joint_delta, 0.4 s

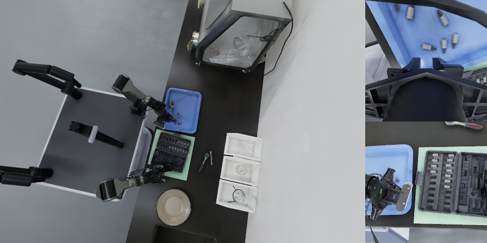R joints 29 103 -55 29 40 94, 267 -75 30, 3 35 -94, 100 5 5, 0. L joints -15 81 -42 0 48 92, 239 236 70, 16 -2 -99, 95 -29 16, 20. Camera 400 -88 1337, -4 25 -97, 98 20 1

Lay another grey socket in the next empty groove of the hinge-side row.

R502516503500494503500 L644671350487516336501
